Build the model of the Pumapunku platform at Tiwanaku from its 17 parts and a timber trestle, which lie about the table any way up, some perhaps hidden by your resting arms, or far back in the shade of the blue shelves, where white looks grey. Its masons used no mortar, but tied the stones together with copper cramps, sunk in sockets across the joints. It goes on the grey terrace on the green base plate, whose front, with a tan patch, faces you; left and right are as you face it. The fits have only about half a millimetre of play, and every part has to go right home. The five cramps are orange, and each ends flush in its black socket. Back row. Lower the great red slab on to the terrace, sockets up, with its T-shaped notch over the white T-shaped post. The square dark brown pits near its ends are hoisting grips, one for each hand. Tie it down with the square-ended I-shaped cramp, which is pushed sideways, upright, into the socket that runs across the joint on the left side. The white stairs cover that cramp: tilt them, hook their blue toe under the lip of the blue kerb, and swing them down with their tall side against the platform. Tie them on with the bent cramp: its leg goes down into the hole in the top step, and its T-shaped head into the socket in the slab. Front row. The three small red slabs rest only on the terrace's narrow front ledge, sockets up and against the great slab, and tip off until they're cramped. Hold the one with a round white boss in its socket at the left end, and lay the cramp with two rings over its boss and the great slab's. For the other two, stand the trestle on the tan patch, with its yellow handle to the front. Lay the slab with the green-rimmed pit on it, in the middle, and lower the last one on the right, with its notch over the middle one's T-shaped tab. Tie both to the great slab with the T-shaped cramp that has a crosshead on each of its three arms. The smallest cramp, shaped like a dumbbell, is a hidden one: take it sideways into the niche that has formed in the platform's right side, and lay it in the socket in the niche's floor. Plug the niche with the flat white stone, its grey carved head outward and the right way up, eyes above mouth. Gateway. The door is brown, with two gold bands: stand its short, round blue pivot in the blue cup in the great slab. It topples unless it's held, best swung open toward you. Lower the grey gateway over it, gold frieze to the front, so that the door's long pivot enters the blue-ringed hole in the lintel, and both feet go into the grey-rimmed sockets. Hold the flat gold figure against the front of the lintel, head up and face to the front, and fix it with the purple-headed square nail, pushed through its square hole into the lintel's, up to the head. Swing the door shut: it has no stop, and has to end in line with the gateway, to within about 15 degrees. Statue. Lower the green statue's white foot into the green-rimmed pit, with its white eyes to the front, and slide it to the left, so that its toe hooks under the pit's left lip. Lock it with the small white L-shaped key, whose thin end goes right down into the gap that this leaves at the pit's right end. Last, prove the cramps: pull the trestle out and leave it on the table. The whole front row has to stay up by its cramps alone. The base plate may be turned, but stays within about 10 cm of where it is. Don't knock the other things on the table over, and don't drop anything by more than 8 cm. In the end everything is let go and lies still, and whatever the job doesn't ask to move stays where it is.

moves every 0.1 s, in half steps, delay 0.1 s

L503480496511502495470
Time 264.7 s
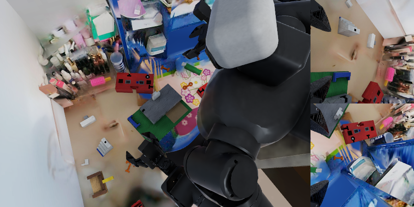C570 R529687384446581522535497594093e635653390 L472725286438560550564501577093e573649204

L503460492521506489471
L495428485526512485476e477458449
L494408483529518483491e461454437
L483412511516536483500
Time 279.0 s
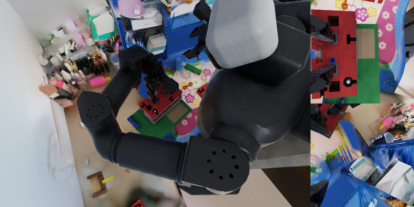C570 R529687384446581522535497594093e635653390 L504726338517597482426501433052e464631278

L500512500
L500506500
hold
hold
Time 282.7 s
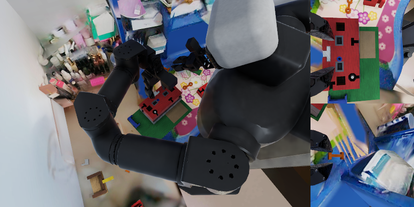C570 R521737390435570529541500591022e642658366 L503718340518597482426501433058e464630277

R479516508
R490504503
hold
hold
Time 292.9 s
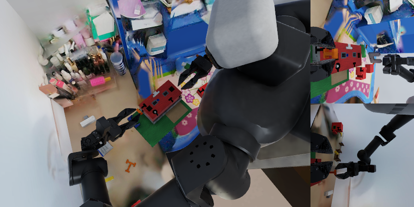C570 R524695339429500429429500571015e639652384 L478716317568538563568501426023e472643220

L505578529487500513490
L516562523494502505490
L516544514
L509526504
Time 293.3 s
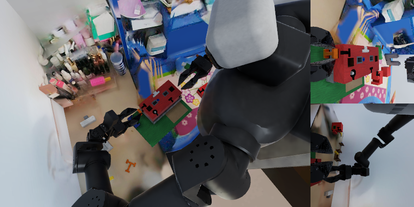C570 R524695339429500429429500571015e639652384 L479730322564549559567501426023e471647226

L502510499
L499504498
hold
hold
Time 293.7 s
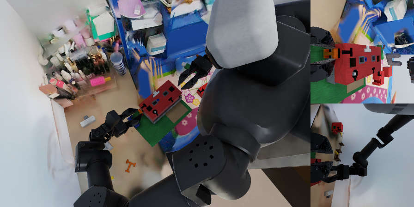C570 R524695339429500429429500571015e639652384 L479732322564549559568501426024e472649227

L500504500498500501490
L501506502
L502504504
L501502502
hold
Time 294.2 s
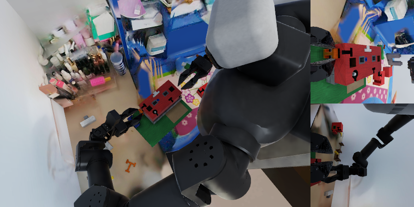C570 R524695339429500429429500571015e639652384 L480732322564549559567501426024e472649227

hold
L503502501
L504502504
L507500505
L504500504
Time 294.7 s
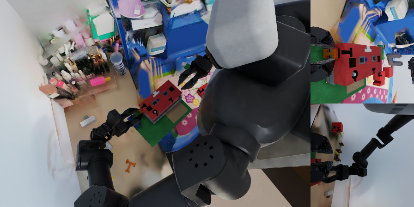C570 R524695339429500429429500571015e639652384 L480733323564549559568500426024e472649228

L506498504
L505498506
L507498505
L508500507
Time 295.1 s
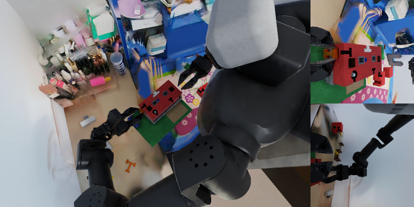C570 R524695339429500429429500571015e639652384 L481733323564550559568500426024e472649227

L509498509
L512498510
L513496507
L513496507
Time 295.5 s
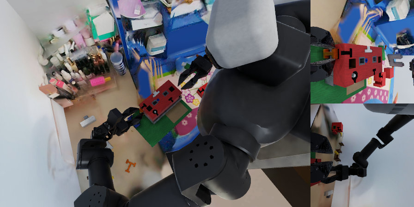C570 R524695339429500429429500571015e639652384 L481733324563551559568500427024e472649227

L513496507
L512496505
L512496505
L512496505
L512496505
L512496505
L510496506
L510496506
L512496505
L512496505
L512496505
L505496502
L501494497
L496494493
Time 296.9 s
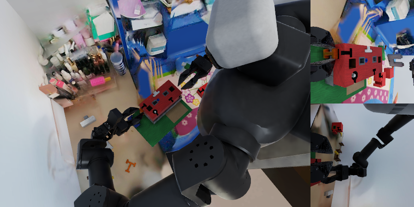C570 R524695339429500429429500571015e639652384 L481733324563550559568500427024e472649227

L490496489
L494500496
L501500502
L504500504
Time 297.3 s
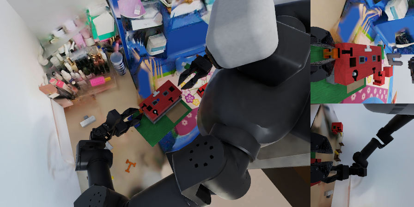C570 R524695339429500429429500571015e639652384 L480733323564550559567500426024e472649227

L506500504
L504500503
L504500503
hold
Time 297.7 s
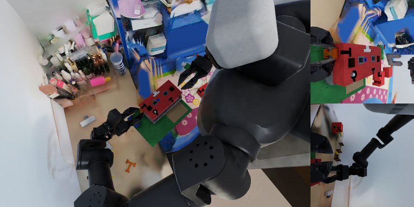C570 R524695339429500429429500571015e639652384 L481732323564550559568500426024e472649227

L504500503
L504500503
L506500504
L506500504
L507498505
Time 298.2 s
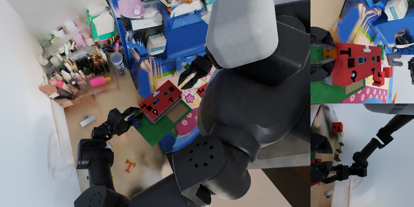C570 R524695339429500429429500571015e639652384 L481733324564550559568500426024e472649227

L508498507
L511498508
L510500506
L510500506
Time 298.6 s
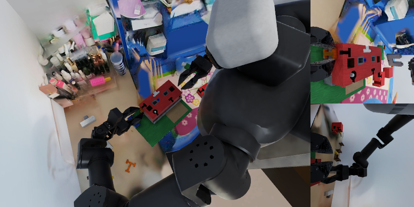C570 R524695339429500429429500571015e639652384 L482732324564550559568500426024e472649227

L504500503
hold
hold
L502500499499500498514
L502500499499500498507
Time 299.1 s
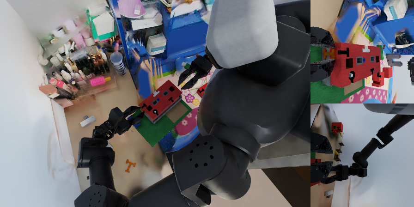C570 R524695339429500429429500571015e639652384 L482732325564550559568500426024e472649228

L502500499500500500505
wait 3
L496500496
L492500493
L488500490
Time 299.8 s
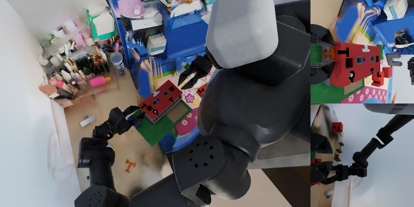C570 R524695339429500429429500571015e639652384 L482732325564549559567500426030e472649228

L487500491
L488500495
L492498497
L493498499500500500470
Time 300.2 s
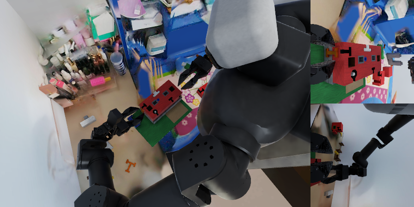C570 R524695339429500429429500571015e639652384 L481733323564549558567500426030e472649228

L493498499500500500470
L494498501501500502480
L495496503
L496498502
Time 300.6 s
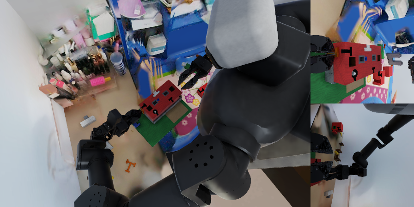C570 R524695339429500429429500571015e639652384 L481733323564550558567500426000e472649228

hold
hold
L498512501
L501524502
L505528502
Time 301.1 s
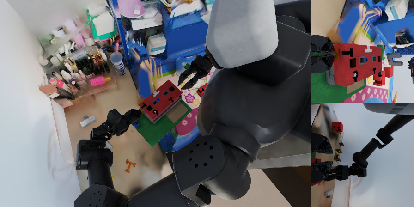C570 R524695339429500429429500571015e639652384 L480734323564550559567501426000e472650228

L508526503
L507516505
L509508504
L509502504
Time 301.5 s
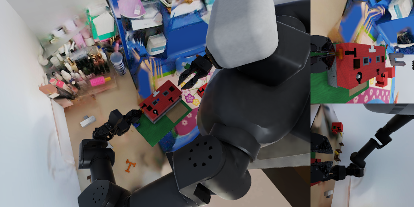C570 R524695339429500429429500571015e639652384 L481737324564550559567501426000e473652231

L511502504
L507502501
L504504498
L504504498
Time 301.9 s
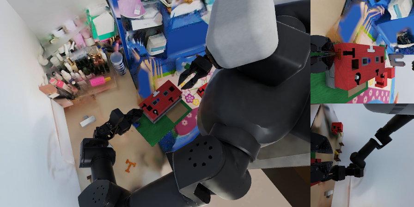C570 R524695339429500429429500571015e639652384 L482737325564550559567501426000e473652231

L504504498
L504502498
L504502500
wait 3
L495496494
L487494487
L472484476
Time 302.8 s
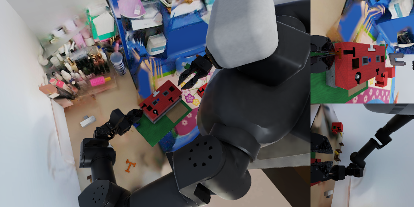C570 R524695339429500429429500571015e639652384 L482737324565550558567500426000e473652231

L459476467
L459476471
L467480479
L481488489
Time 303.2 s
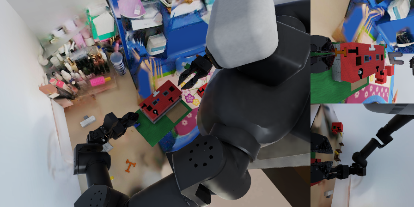C570 R524695339429500429429500571015e639652384 L477734319565549558567500425000e472650228

L487496496
L492498497
L492498497
L493496499
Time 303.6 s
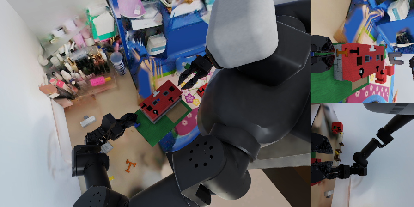C570 R524695339429500429429500571015e639652384 L476733318565550558567500426000e472649228

L493498499
L495498498
hold
hold
hold
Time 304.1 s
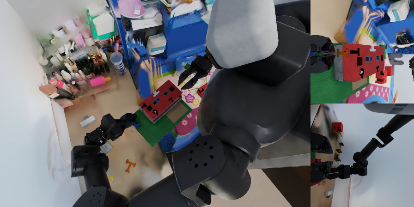C570 R524695339429500429429500571015e639652384 L475733318564550558567500426000e472648227

hold
L484500486494500505540
L470500471490500512540
L449498452481500521540
L438496439475502526537
L426488434475502530525
